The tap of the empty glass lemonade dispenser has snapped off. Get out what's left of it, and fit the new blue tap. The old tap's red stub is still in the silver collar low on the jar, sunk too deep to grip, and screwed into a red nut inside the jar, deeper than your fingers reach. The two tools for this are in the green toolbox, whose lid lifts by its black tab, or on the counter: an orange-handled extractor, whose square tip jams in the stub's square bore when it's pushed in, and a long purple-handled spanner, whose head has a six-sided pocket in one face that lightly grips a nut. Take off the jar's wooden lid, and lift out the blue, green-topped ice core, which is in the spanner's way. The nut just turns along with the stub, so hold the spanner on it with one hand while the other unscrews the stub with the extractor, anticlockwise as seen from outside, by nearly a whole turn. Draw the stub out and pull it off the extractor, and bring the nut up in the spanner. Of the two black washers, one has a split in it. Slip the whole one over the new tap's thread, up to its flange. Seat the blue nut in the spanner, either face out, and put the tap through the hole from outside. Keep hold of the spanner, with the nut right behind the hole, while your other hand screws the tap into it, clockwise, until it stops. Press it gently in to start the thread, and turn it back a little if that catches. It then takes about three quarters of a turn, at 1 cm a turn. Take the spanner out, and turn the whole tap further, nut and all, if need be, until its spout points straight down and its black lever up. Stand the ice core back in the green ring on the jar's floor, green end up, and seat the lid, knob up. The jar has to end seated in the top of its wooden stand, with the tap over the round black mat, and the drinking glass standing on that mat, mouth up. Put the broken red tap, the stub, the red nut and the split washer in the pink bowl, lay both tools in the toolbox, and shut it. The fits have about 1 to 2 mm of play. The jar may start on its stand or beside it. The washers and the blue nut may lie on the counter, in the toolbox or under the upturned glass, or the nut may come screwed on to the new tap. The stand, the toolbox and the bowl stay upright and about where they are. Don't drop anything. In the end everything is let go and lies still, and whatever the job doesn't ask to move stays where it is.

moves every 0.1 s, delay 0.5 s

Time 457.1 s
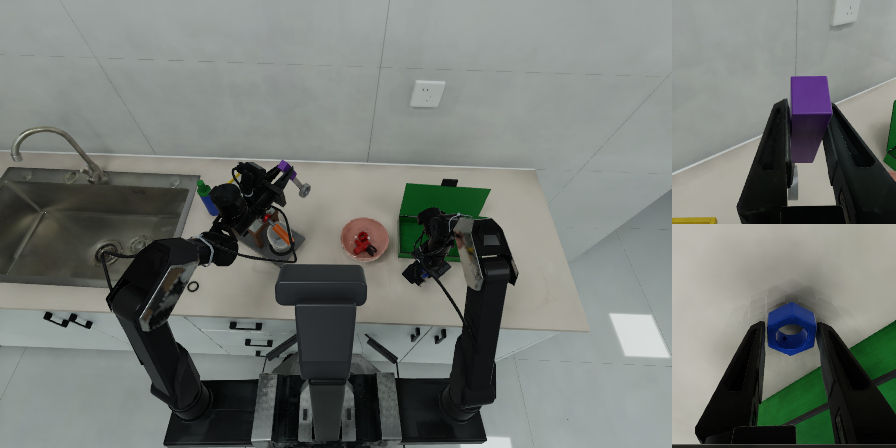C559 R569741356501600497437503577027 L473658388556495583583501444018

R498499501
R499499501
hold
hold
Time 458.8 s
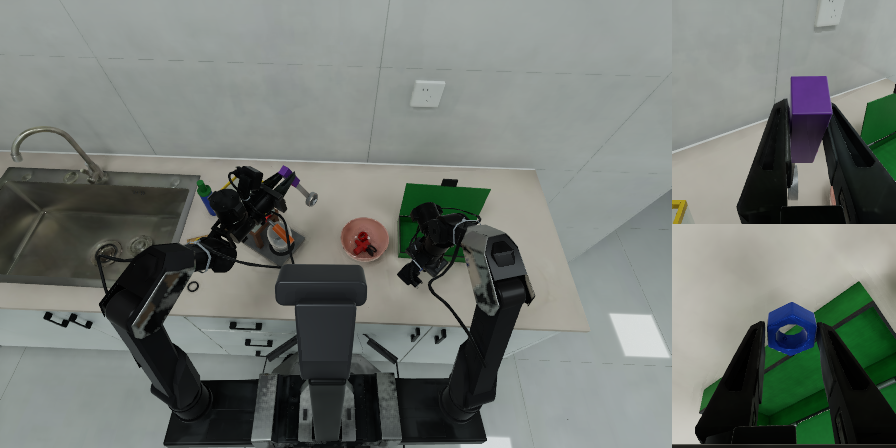C559 R560725353498599512430490571027 L474658382559496581580488441018

R473478482510494508490 L511505478491505492490
R474477482510494508490 L511506478490505492490
R473478482509494509490 L510506477490505493490
R474478482509495510490 L510505477491505493490
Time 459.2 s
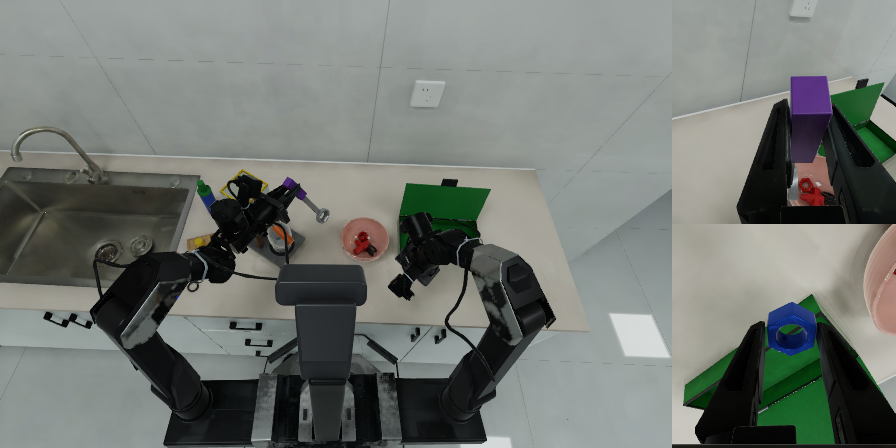C559 R548715347490595528426474562027 L478660373564499576573471438018

R474478482508495510490 L510505477490505493490
R474479482507495511490 L510506478490505493490
R476481484506495510490 L509505479491505494490
R486488489504496506490 L506504486494503497490
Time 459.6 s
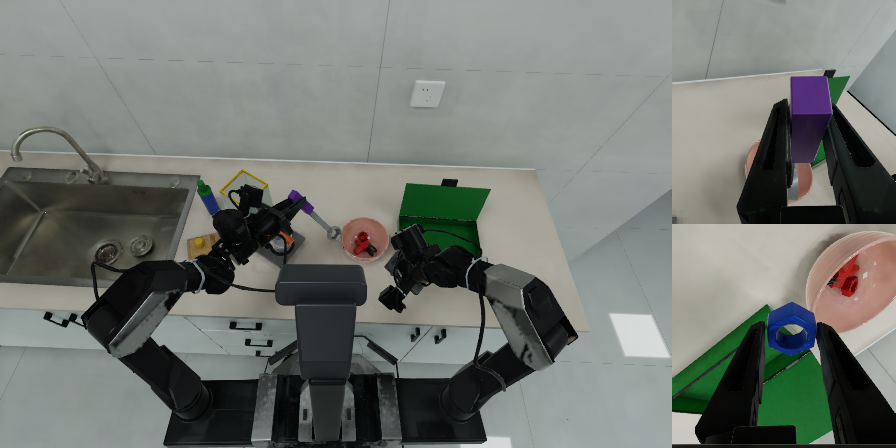C559 R538707341479590539425460553027 L482662366569502573566457439018

R488490491503497506490 L505503488495502497490
R489491491503498506490 L506504489495502497490
R489491491502498506490 L506503489495503497490
R491493493502498504490 L504503491496502497490
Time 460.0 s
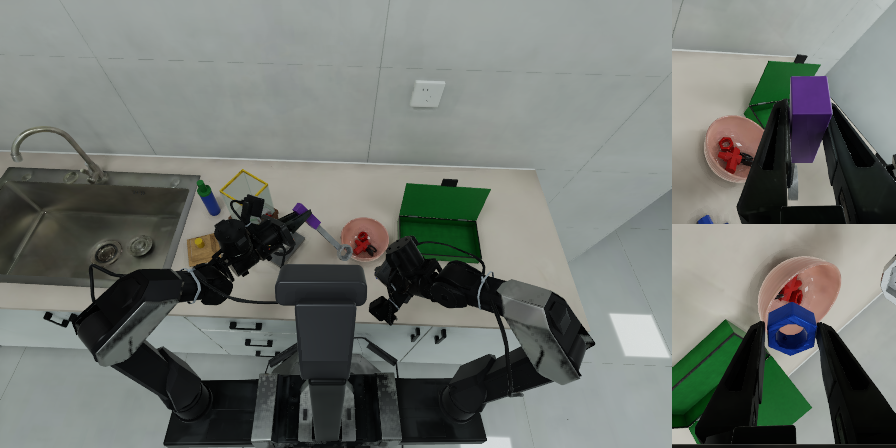C559 R527698335463580547429443542027 L485663357574505567557442441018

R493494495502499504490 L503502492496501498490
R494496495501499503490 L503502493497501498490
R495497495500499503490 L503502494497502499490
R495496496501499503490 L503502494497502499490
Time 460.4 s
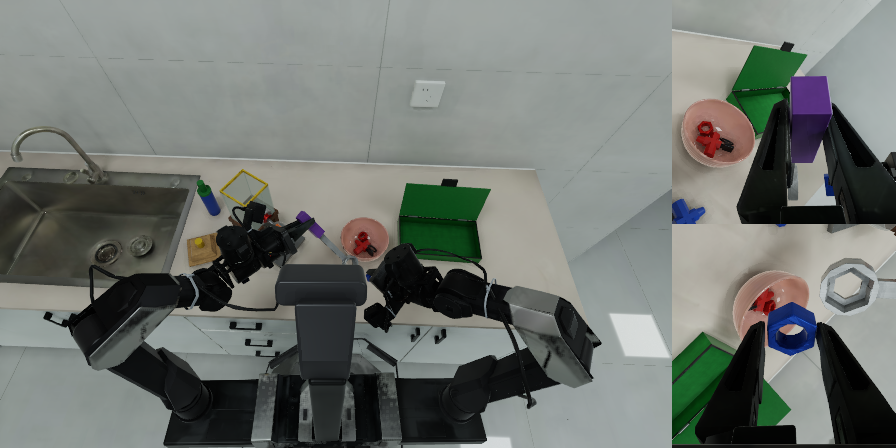C559 R522694332456575549433436537027 L487664353576506565553436444018

R495496496501499503490 L503502494497501498490
R496497496 L503502495
R498499498 L502501497
L501501498
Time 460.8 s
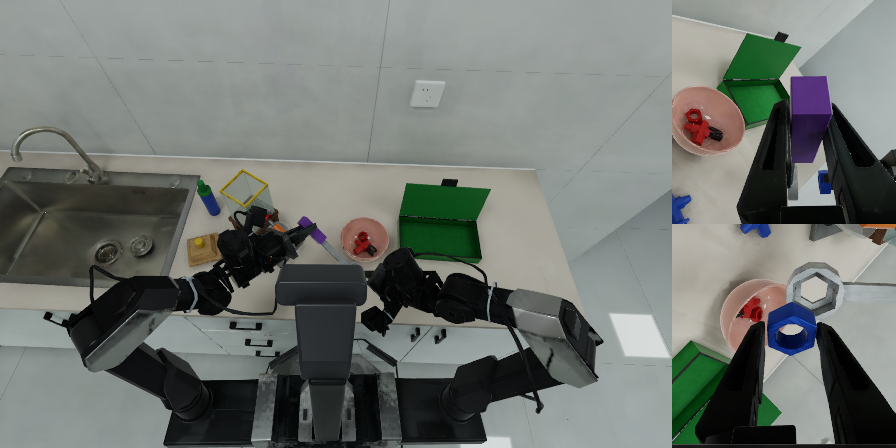C559 R519692330452573549434433535027 L488665351577507564551433446018

hold
hold
hold
hold
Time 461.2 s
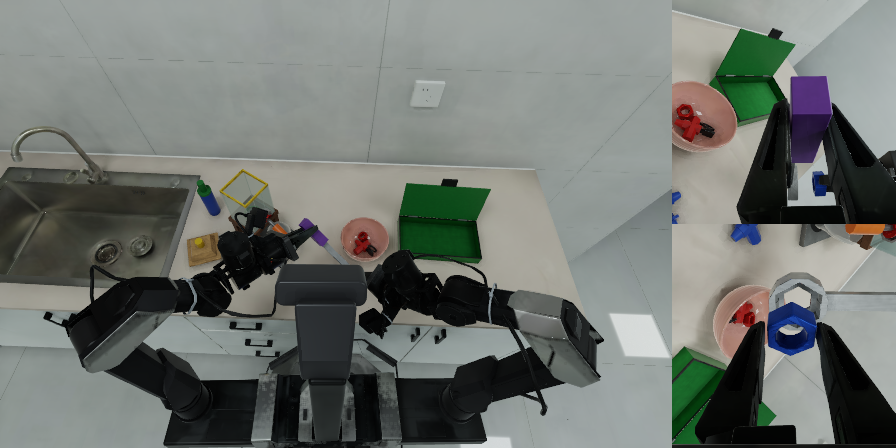C559 R518691329450571550436431534027 L489665349578507563549431447018

hold
hold
R498502502
R497504504
R496504504
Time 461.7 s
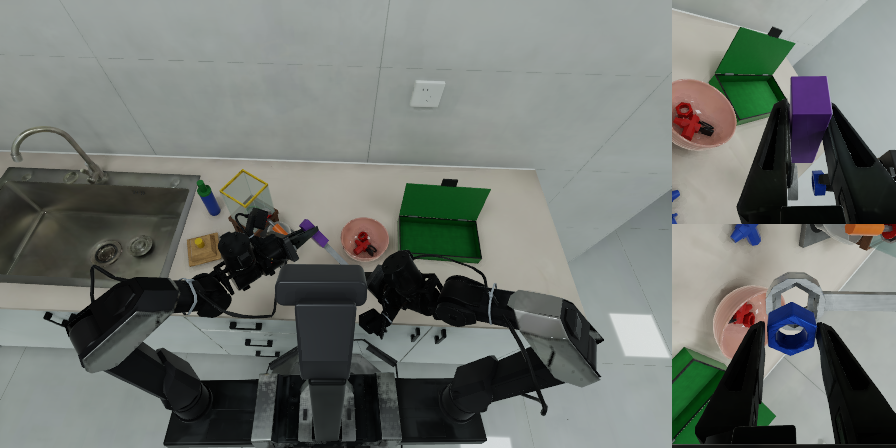C559 R517691329450571550436431534027 L489665349578507562549431447018

R497506505
R496506505
R496506506
R498504504
R500503502
hold
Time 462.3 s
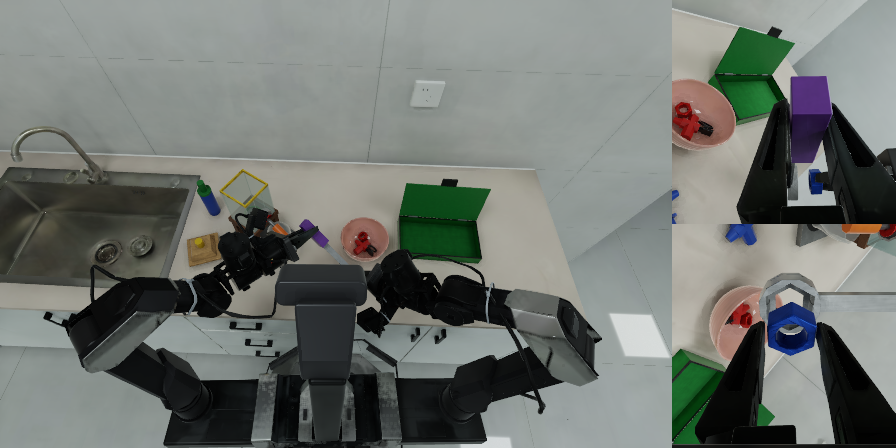C559 R516691330449570550437430534027 L489665349578507562549431447018

hold
hold
R499503501
R497505502500501499490
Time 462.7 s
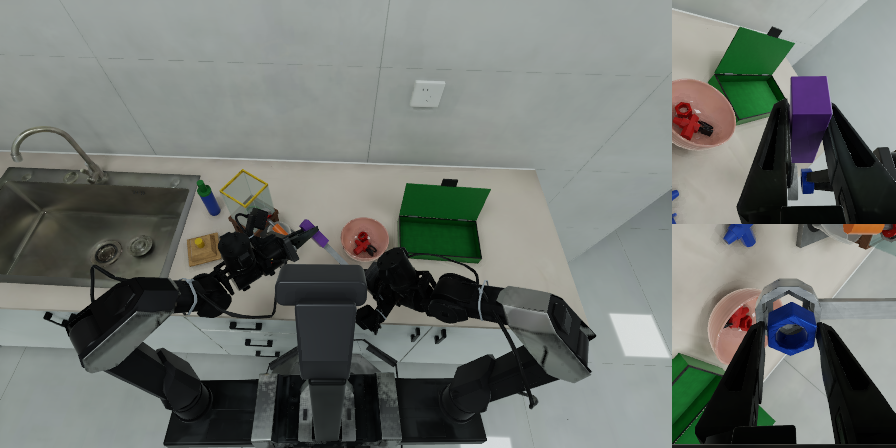C559 R515692332450570550437430534027 L489665349578507562549431447018

R497505502
R496506502
R496506503
R497505502500500499490
R497505502
R496505503500500499490
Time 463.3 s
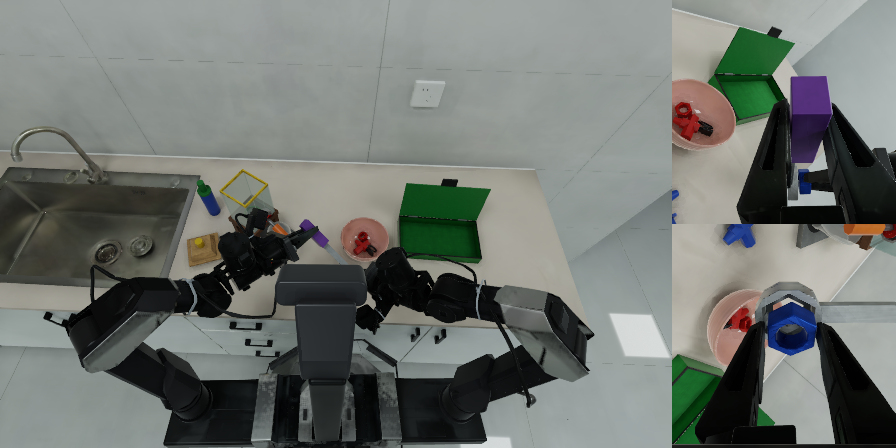C559 R514693332450570550437430534027 L489665349578507562549431447018

R496504503
R498502502
R499501501
hold
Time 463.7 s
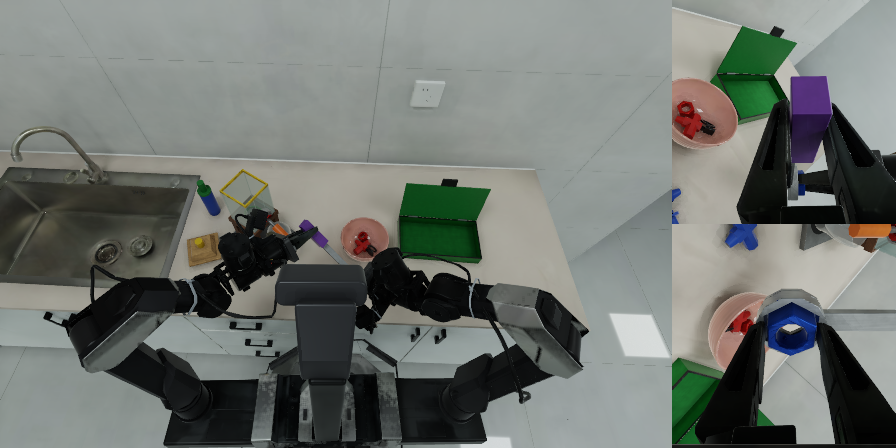C559 R513695333451571550436431535027 L489666349577508563550431448018

hold
hold
hold
R500500500
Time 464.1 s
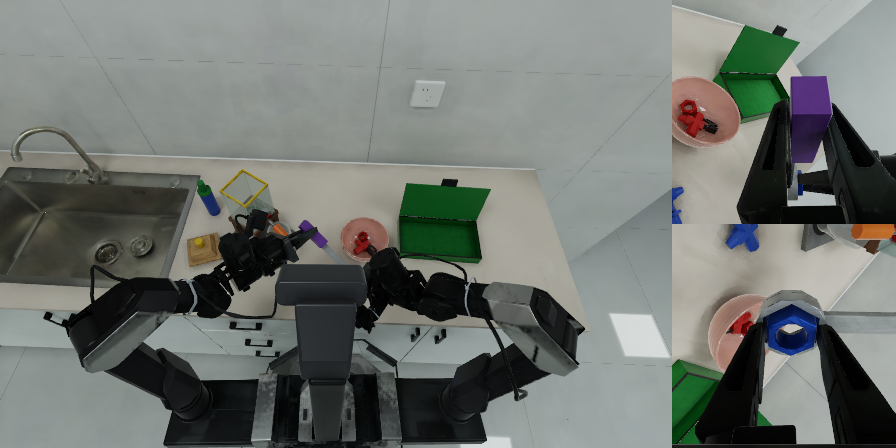C559 R513696333451571550436432535027 L488666349577508563550431448018

hold
hold
hold
R500500500500500500516
R500500500500500500516
R500500500500500500513
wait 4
R503495496
R506490494
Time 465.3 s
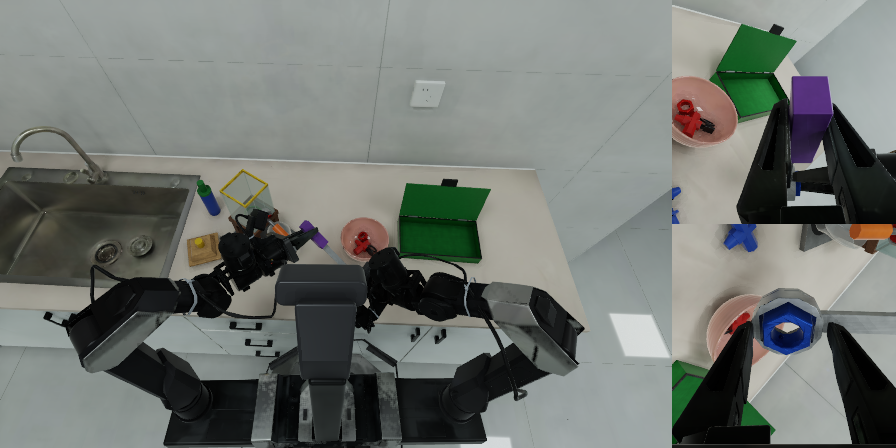C559 R512696333451571550436431535041 L489666349578508562549431447018

R510483489
R514477485 L498501502
R507485492499502504505 L491508504497497503490
R498493501498504507505 L487513503494497505490
R491503508496507510500 L480520501488495507490
R488506511494510512500 L475525501485494509490
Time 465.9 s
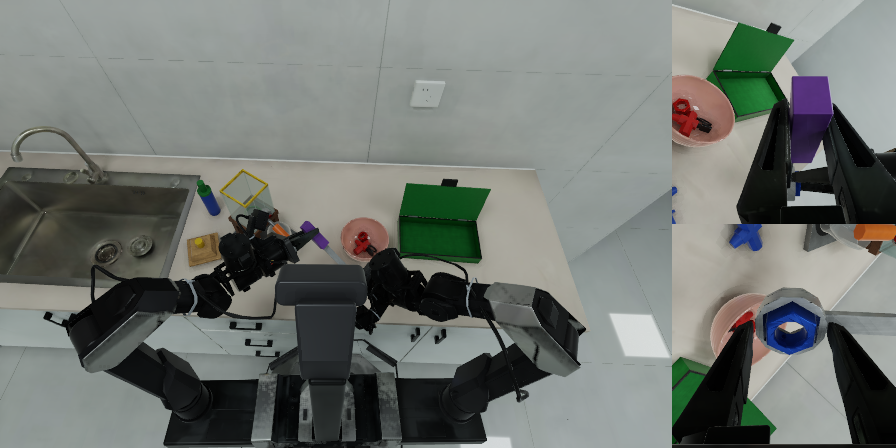C559 R514696332452572550435433535041 L490665348579507561548430447018

R486509512492511512500 L471527500484493509490
R485509513492511512500 L470527500483492508490
R485510514492511513500 L471528500482492508490
R485510513492511513500 L472528500482492507490
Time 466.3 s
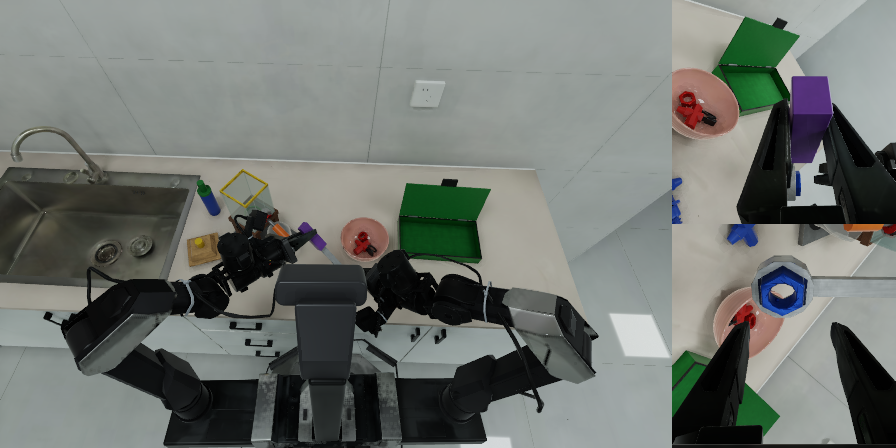C559 R515691331449569551442428540046 L486669348576516563553429454018

R485510513492511513500 L472527500482492506490
R485509513492510513500 L472527499482491506490
R485510514492510513500 L471527499482491506490
R485510514491510513500 L472528499482491505490
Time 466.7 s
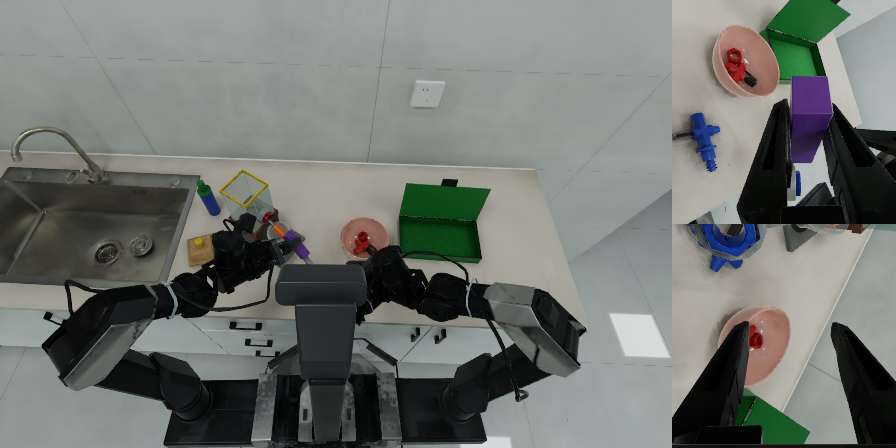C559 R509693335445565552461425553046 L477678348569535563563427473018

R484510513491509513500 L472528499481490504490
R484510513492509513500 L473528499481489504490
R484510514491509514500 L473529499481489504490
R484510514491509514500 L473529498481490503490
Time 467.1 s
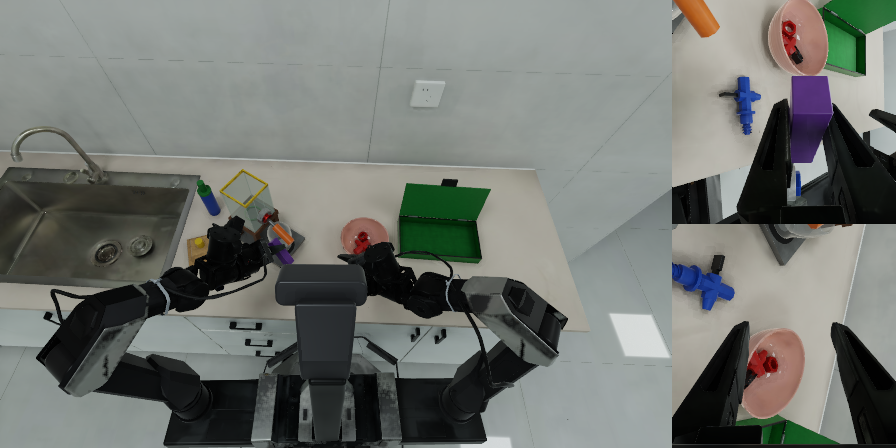C559 R502697341440559554488426567046 L465689348557558559571429501018

R484510515491509514500 L473529498481489503490
R483509514491508514500 L473528498481488502490
R483509515491508514500 L473528497481489501490
R483509515491508514500 L473527497481488501490
